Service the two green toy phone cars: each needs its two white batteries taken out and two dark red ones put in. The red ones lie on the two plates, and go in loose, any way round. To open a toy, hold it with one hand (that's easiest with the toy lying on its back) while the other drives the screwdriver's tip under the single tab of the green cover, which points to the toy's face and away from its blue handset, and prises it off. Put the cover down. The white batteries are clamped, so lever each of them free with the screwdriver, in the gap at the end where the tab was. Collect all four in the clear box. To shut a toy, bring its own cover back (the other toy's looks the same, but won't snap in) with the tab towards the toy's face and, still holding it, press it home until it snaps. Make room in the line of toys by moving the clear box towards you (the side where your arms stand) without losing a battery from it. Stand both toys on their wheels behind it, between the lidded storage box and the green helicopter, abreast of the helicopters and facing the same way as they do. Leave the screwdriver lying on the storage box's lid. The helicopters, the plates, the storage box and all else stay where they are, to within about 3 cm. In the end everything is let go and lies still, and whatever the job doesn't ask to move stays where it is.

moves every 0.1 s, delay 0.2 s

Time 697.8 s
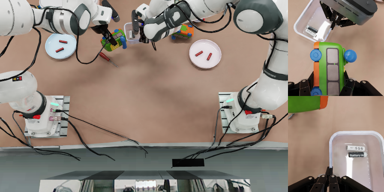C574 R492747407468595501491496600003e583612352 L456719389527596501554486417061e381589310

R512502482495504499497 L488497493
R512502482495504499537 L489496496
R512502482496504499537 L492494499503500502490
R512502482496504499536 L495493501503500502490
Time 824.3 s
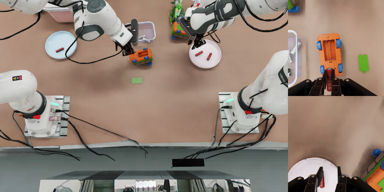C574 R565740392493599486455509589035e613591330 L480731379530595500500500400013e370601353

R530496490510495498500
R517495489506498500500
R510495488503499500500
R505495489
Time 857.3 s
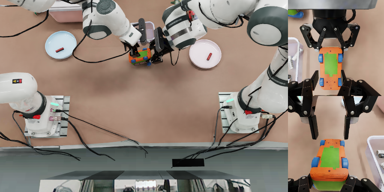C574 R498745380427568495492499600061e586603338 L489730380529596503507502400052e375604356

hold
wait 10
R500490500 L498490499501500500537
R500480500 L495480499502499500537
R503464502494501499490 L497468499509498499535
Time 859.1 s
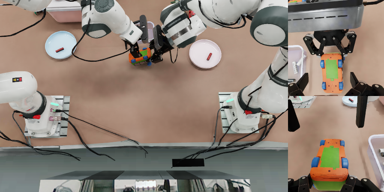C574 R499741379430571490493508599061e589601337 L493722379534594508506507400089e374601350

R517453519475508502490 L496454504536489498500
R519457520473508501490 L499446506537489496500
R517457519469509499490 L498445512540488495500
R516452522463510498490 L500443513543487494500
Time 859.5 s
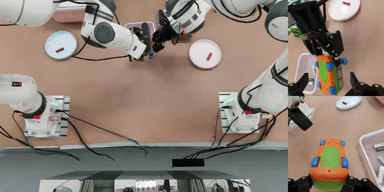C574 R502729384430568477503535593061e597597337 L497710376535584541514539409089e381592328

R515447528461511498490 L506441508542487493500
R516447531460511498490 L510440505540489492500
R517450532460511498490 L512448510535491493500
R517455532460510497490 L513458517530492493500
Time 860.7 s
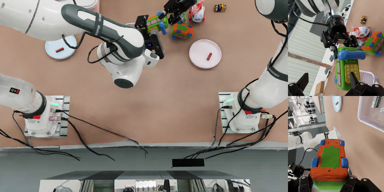C574 R518697400422523442533594493061e602604354 L505686391528529591533586462089e389596333

R505467521482506502490 L500493500
R504471518487505503490 L499494502
R503476516493504503490 L498496503
R502479514496503504490 L499497503
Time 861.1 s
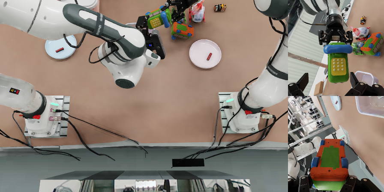C574 R520691404419512443536588469061e603606358 L505686390528529592534586462089e389596334

R501480513498503504490 L499498502
R501480513499502505490
R501480513499502505490
R502480513499502505490
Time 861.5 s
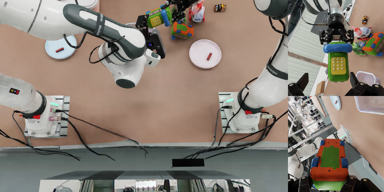C574 R520690404419511443536586465061e603606358 L505685391527528592534587464089e389596334

R502484511500502503490
R502490508
R501495503
R500498500
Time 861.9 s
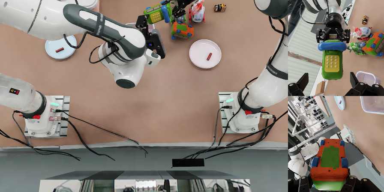C574 R520686407417508444533587464061e604606358 L505685391528528592534587464089e389596334

R499500498
R499500498
R499500498
R499500498
R499500498
R499500498
R499500498
R499500498
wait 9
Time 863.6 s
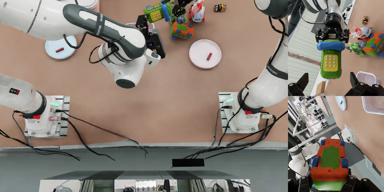C574 R520686408417507444532587464061e604606358 L505685391527527592534587464089e389596334

L501504507499501501500
L502507514
L505510524499502502500
L509514530498503502500
L513516529496503502500
L515519527495503501500
L517521523495502500500
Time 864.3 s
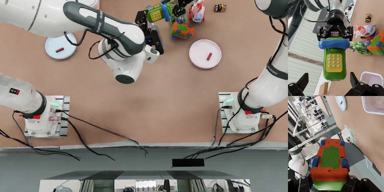C574 R520685408417507445532587464061e604606358 L504684398528525593532589467089e389597335

L517522522494502500500
L516522518494502500500
L516520516495502500500
L514517512495501500500
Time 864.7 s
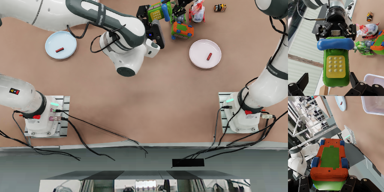C574 R520685408417508445532587464061e604606358 L506686405528526592531589466089e390599339

L512515507496501500500
L511514502496501500500
L510513500496502500500
L510513500496502500460
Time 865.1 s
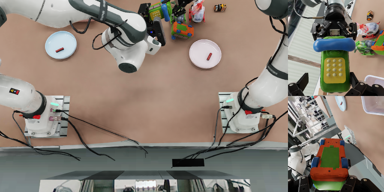C574 R520686408417508445532587464061e604606358 L507687408528526592531589465089e391600342

L510513500496502499460
L508512501496501499460
L506507503498500499460
R501501498 L504502503499500499460
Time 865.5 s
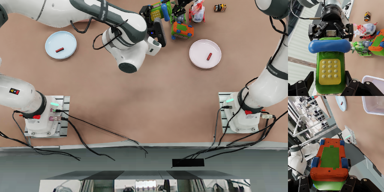C574 R520685408417508445532588464061e604606358 L508690407529528591530588463066e391601343

R499500497 L503501502499500499460
R498499497 L501500502500500499460
R498499496
R498499496
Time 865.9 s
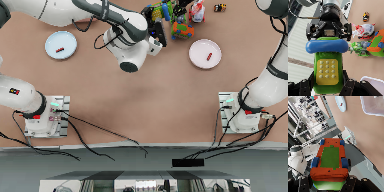C574 R521686408416508446532587463061e604606358 L509691408530529591530587462061e391602345

R498499496
R498499496
R498499496500498501528
R498499496500498501528
R498499496500498501528
R498501498500499500521
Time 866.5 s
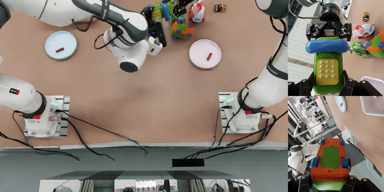C574 R521685408416507446532587463064e604606358 L509691408530529591530587462061e391603345

R501503503501500499509 L498499500
R503504506 L497497498
R503504506 L497496497
R503504506 L498495497
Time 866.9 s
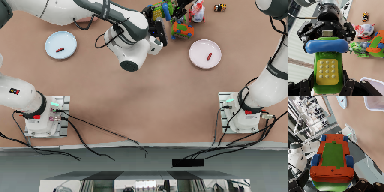C574 R520685406418506444532587463089e604606358 L510692409530530591531587461061e392604347

R503504506 L497495497
R502503504 L497496498
R501503503 L497496498
R500502501 L496496499
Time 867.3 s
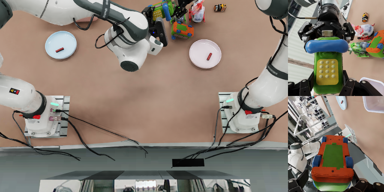C574 R520685407417507445532587463089e604606358 L510692408530530590531587461061e392604347

R509502505 L496497499
R517501510 L496497499
R531500519 L496498499
R543498525 L497498499
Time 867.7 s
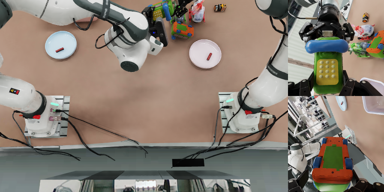C574 R521685408417507445532588463089e604606358 L510691408530530591531587461061e392603347

R544500525498502497500 L497499500
R540504523496505493500
R527511512494510487500 L498503505497496498490
R516514503492513482500 L499505510494494497490
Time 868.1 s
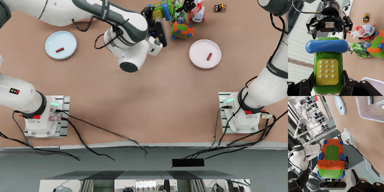C574 R532685416415510448533587463089e607607360 L510690408530529591531587462061e391603346

R510519496491519476500 L499511519488488493490
R508519489489523472500 L500516527483483490490
R510517484489526470489 L503524537478478486490
R512515481489527469489 L506535543474474484490
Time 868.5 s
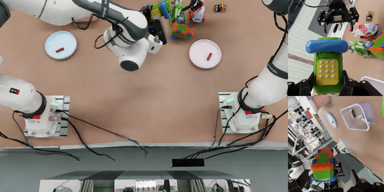C574 R538693424411523460542577452089e609604357 L507690410526531592537584461061e391603346

R514516480489528470490 L507548548470472483490
R515517480488529470500 L508557550468471482490
R515520481488529470500 L509564550467471481490
R515522482488528470500 L509567549467471481490
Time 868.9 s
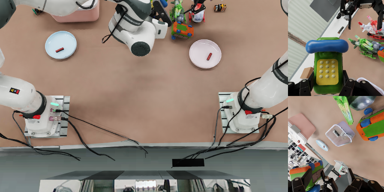C574 R541700425416550482548556433078e614595342 L505693421511545589561568458061e392608352

R513523483489527470500 L509569547468471481490
R513525485489527470500 L510571545468471481490
R513526486489528470500 L510572544468472480490
R513526487489528470500 L510574543468472480490
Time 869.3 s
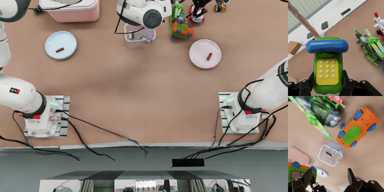C574 R546707424434575498540533415078e618591331 L504706435498566575583542465061e395620364

R513525488490527472500 L511573540470475481490
R510519490493521480500 L512559527478483486490
R510521492493521479500 L512559523480485487490
R512524494493521478500 L512555517482487489490
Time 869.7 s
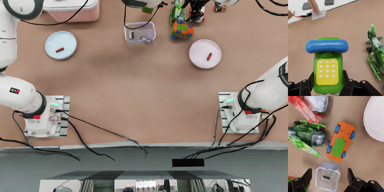C574 R550714422461592504523514404078e617590329 L503720448494583555597518482061e397634373

R513527495492522476500 L512552515482487489490
R508525496492520479500 L512547513484489491490
R505522498492517482500 L511543510486492492490
R503518499494512486500 L510537504490495494490
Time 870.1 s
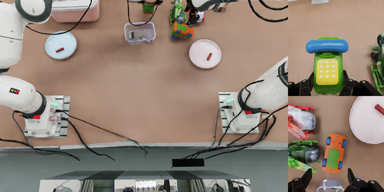C574 R554719421484599505503505400078e614591330 L503729454496590543600507494061e399644376

R503514499495509489500 L509532500492498496490
R502510498496506492500 L508527497493500498490
R501506497497504495500 L508525496494500498490
R501503496498502497500 L507524496494501498490
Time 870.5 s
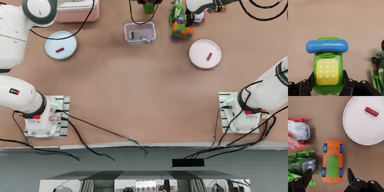C574 R555724422497600501491501400078e610593334 L504733457498592538600502500061e401650377

R501502495499501497500 L506525496494501499490
R502502494498501497500 L504524498495501499490
R502503494498501497500 L503519500496501499490
R501502495 L502512501
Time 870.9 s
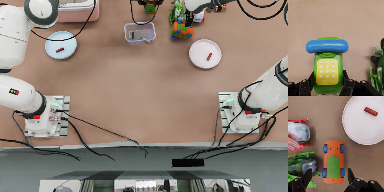C574 R555724422499600501490500401078e609593336 L506735456499593536600501500061e402651377

R500502498 L501504501
L500497501
L500494500
L500494499
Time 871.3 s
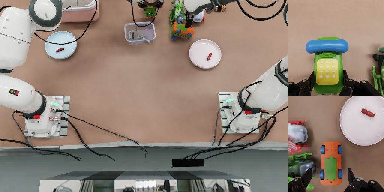C574 R555724421501600499489499401078e609593336 L506741456500594533600500500061e403655377

L498496499
L497498499
L496498500
L496498500
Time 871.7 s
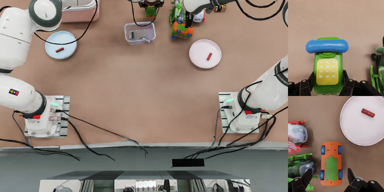C574 R555725421501600499489499401078e608594336 L507740456501594533600499500061e403655377

L496498500
L496498500
L496499499
L496500499
L497501498
L498501498
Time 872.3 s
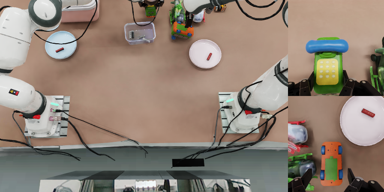C574 R555725421501600499489499401078e608594336 L507739457501594534600500499061e403655377

L498501498
hold
hold
hold
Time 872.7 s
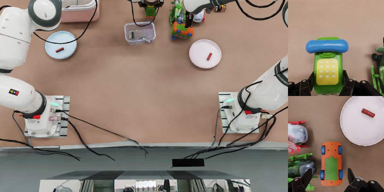C574 R555725421501600499489499401078e608594336 L506739456500594534600501499061e403654377

hold
hold
hold
hold
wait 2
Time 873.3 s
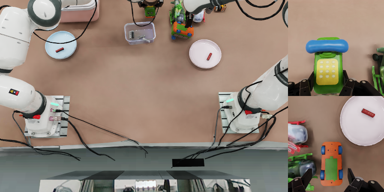C574 R555725421501600499489499401078e608594336 L506739456500594534600501500061e402654377

R502507499 L502508499498500502490
R503515499 L502517497497500504490
R505524499 L504523498496500504490
R505531499 L507526500497500503490
R503533499 L509526503497501502490
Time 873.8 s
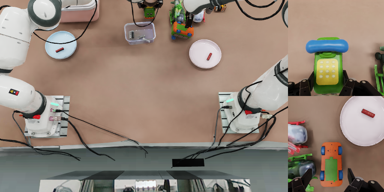C574 R556726421502600499489499401078e608594336 L505741455497595532600503501061e403654377

R501532500 L508525504
R499530500 L507520505
R498528500501499503500 L506514506
R498527499501499503500 L506510506
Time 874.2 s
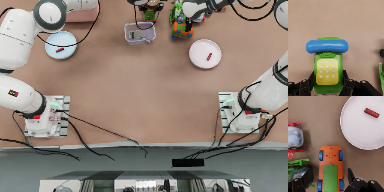C574 R557734421503600499488499401078e604596340 L505745454494595531600505501061e406657376

R497527498501500504500 L506508506
R497524497500500504500 L506508505499502499522
R496521497500500504500 L506508504499502499522
R496515497500500504500 L505507505500501499522
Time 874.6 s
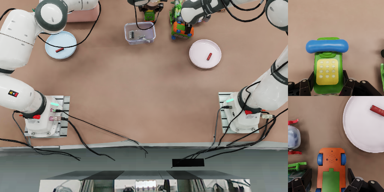C574 R558741421504600500489500401078e601598343 L505747454494595530600506501061e407659376

R495510497500501504500 L503504508500499499514
R495506497500501504500 L501500510
R495504497500501504500 L499498510
R495503497500501504460 L499487504
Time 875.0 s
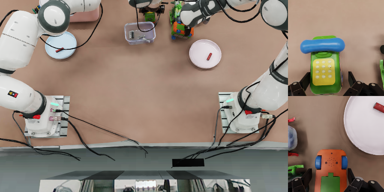C574 R558745421504600500490500401078e600599345 L507749453495596529600506499083e408661375

R495503497500501504460 L500478497
R497503497500501503460 L501464489
R498503497500500502460 L500451483
R499503496499500501460 L489445482501503501500
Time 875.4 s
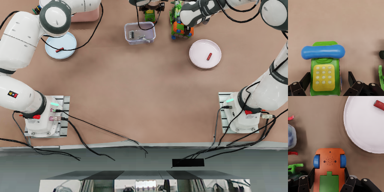C574 R557745421502600500489500401061e599600345 L507747455496595529600504500083e409661375

R500503496499500501460 L478446482502506501500
R501503496 L459456485503510500500
R501503496 L443467488504512499500
R499498490 L425475491505518497500
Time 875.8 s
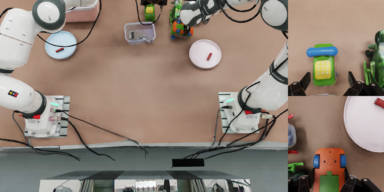C574 R556745421500600500489500401061e599599345 L509733453499595531600502498083e405653375

R498492484 L411479490506522496500
R496485476 L398481488507526495470e380428495
R494478470 L391481484509528495470e379432481
R491466465 L388483480510529495472
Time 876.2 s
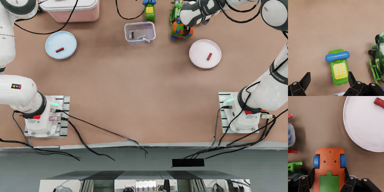C574 R556745420500600500490500400061e600599344 L494723457511594533598495481082e382639380

R489455463 L388486476510529496488
R488451465501496499490 L392489474510529496500
R488452469501490499490 L397490474509529495500
R489461477502482498490 L403491474508529494500e401499451
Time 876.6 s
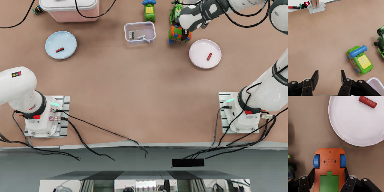C574 R551740411499600498491498400061e602596338 L464715461530588537588490454052e349627376

R489471485502475498490 L409491474507530492500e402518450
R486479490502467498490 L416491474506531490500
R483483493502462497490 L421491475505531488500
R480485494502459497490 L426489476505531486500
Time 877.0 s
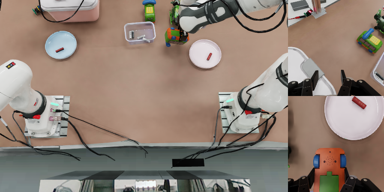C574 R545731402498600498510498400061e607592331 L430711462542584535571494430052e320627363

R477484495502457497490 L429487477505532485500
R475485497503457497490 L432486479505532484500
R474487498503457497490 L432485484506531484500
R473490499503457497490 L438485489506528486500e475550474
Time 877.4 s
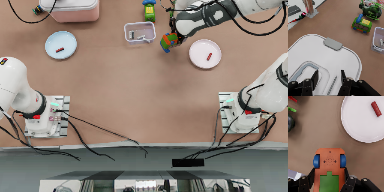C574 R539730398497600498549500413061e607592330 L400710461557578524546494411052e297643348

R473492500503457496490 L444487492506526487500e487531485
R473494501503457496490 L457489492505522491500
R472494501503457496490 L465490492504519495500
R472495502503457496490 L479490492503514497500
